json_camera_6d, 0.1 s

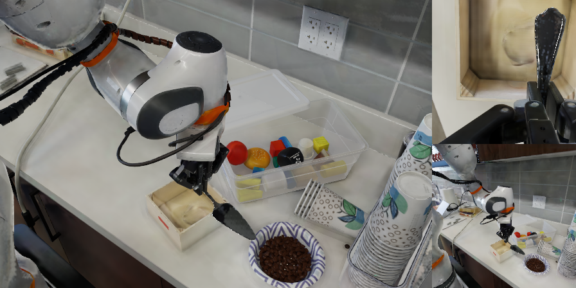R -33 88 875, -4 70 72, 76 -45 47, 9. Camera 797, 0 -72 -70
{"arm": {"position": [-0.033, 0.088, 0.875], "rotation": [-0.649, -0.563, 0.512, 0.760, -0.446, 0.473], "gripper": 0.009}}

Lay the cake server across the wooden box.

{"arm": {"position": [-0.080, 0.064, 0.911], "rotation": [-0.623, -0.552, 0.554, 0.782, -0.437, 0.444], "gripper": 0.000}}
